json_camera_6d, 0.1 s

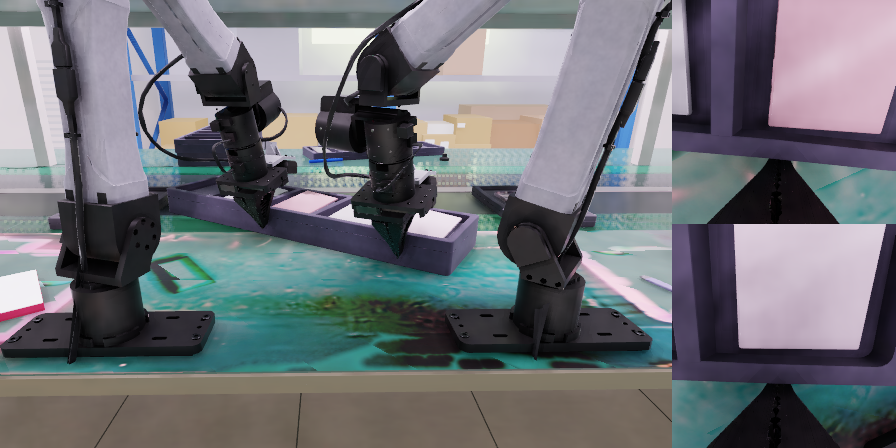R 90 34 616, 15 85 51, 87 13 -47, 0. L -127 -7 742, 13 84 53, 89 13 -43, 0. Camera 263, 0 -95 -32
{"right": {"position": [0.090, 0.034, 0.616], "rotation": [0.466, -0.511, 0.722, 0.873, 0.130, -0.471], "gripper": 0.000}, "left": {"position": [-0.127, -0.007, 0.742], "rotation": [0.428, -0.528, 0.733, 0.894, 0.128, -0.430], "gripper": 0.000}}

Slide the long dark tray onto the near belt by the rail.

{"right": {"position": [0.106, 0.019, 0.651], "rotation": [0.386, -0.561, 0.732, 0.915, 0.134, -0.380], "gripper": 0.000}, "left": {"position": [-0.112, -0.018, 0.767], "rotation": [0.360, -0.566, 0.742, 0.926, 0.118, -0.359], "gripper": 0.000}}
